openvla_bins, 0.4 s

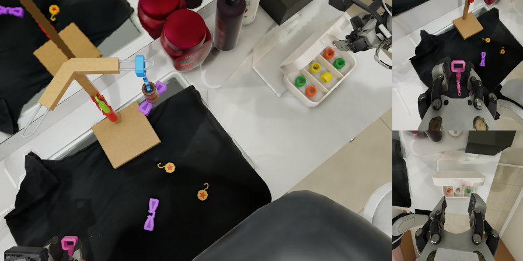R 335 -207 824, -29 -9 95, 71 -69 15, 54. L -266 241 778, 7 -64 76, 99 -2 -11, 32. Camera 980, 0 -21 -98

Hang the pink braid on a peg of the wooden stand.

128 128 128 128 128 128 117 129 115 70 179 140 153 0
